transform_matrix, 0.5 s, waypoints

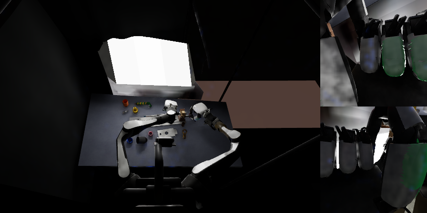R 512 -233 92, -2 73 -69, -95 -23 -22, 14, tips 30 94 68, 32 53 72, 19 75 5, 35 73 -7, 50 72 -24. L 518 -71 94, 4 -43 -90, 100 9 0, 18, tips 39 -99 65, 37 -56 68, 19 -76 8, 34 -74 -5, 46 -74 -24. Camera -182 24 1294, 54 -1 -84, 0 -100 1
right matrix: 0.323 -0.946 -0.017 0.512 -0.647 -0.234 0.726 -0.233 -0.691 -0.223 -0.688 0.092; gripper: 0.014; thumb: 0.030 0.094 0.068; index: 0.032 0.053 0.072; middle: 0.019 0.075 0.005; ring: 0.035 0.073 -0.007; little: 0.050 0.072 -0.024
left matrix: -0.082 0.996 0.035 0.518 0.897 0.089 -0.433 -0.071 -0.435 -0.004 -0.901 0.094; gripper: 0.018; thumb: 0.039 -0.099 0.065; index: 0.037 -0.056 0.068; middle: 0.019 -0.076 0.008; ring: 0.034 -0.074 -0.005; little: 0.046 -0.074 -0.024

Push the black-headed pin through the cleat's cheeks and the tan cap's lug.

right matrix: 0.319 -0.948 -0.014 0.510 -0.657 -0.231 0.718 -0.225 -0.684 -0.219 -0.696 0.094; gripper: 0.000
left matrix: -0.085 0.996 0.034 0.518 0.899 0.091 -0.428 -0.071 -0.429 -0.006 -0.903 0.094; gripper: 0.000; index: 0.037 -0.055 0.068
